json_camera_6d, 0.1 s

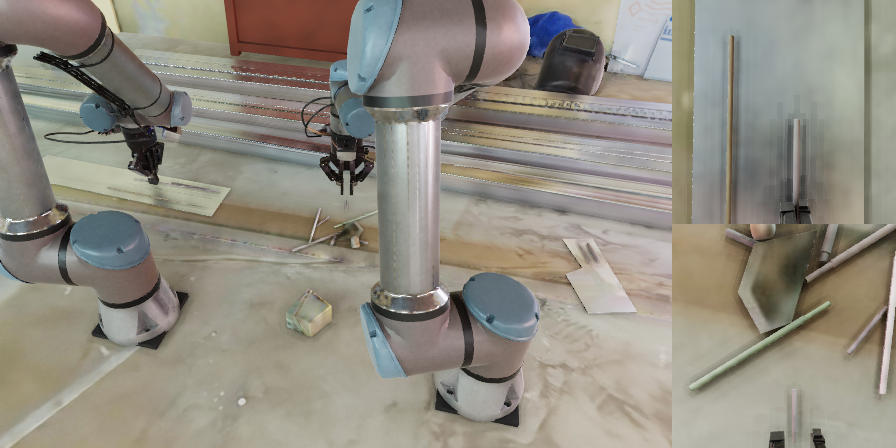R 27 -89 1250, 1 76 65, -100 -3 5, 18. L -483 -119 1319, 1 76 65, 30 -63 72, 4. Camera 795, 0 -76 -65
{"right": {"position": [0.027, -0.089, 1.250], "rotation": [-0.053, 0.649, -0.759, -0.999, -0.029, 0.045], "gripper": 0.018}, "left": {"position": [-0.483, -0.119, 1.319], "rotation": [-0.955, -0.186, 0.230, 0.295, -0.627, 0.721], "gripper": 0.004}}

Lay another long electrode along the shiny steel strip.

{"right": {"position": [0.027, -0.069, 1.251], "rotation": [-0.055, 0.649, -0.759, -0.998, -0.030, 0.046], "gripper": 0.009}, "left": {"position": [-0.483, -0.112, 1.325], "rotation": [-0.955, -0.185, 0.231, 0.295, -0.622, 0.725], "gripper": 0.017}}
